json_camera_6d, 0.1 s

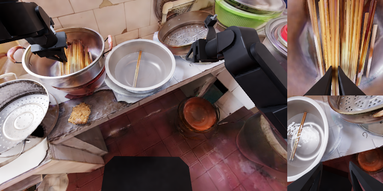R 194 -148 495, -30 -1 95, 95 -8 30, 49. L -306 -139 488, -4 38 92, 96 -24 14, 10. Base. Camera 520, 0 -50 -86
{"right": {"position": [0.194, -0.148, 0.495], "rotation": [-0.077, -0.997, -0.030, 0.951, -0.083, 0.298], "gripper": 0.049}, "left": {"position": [-0.306, -0.139, 0.488], "rotation": [-0.278, -0.892, 0.356, 0.960, -0.242, 0.143], "gripper": 0.010}, "base": [0.000, 0.000, 0.000]}

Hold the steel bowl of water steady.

{"right": {"position": [0.194, -0.150, 0.497], "rotation": [-0.073, -0.997, -0.035, 0.952, -0.080, 0.297], "gripper": 0.050}, "left": {"position": [-0.306, -0.142, 0.480], "rotation": [-0.279, -0.889, 0.362, 0.959, -0.240, 0.149], "gripper": 0.007}, "base": [0.000, 0.000, 0.000]}
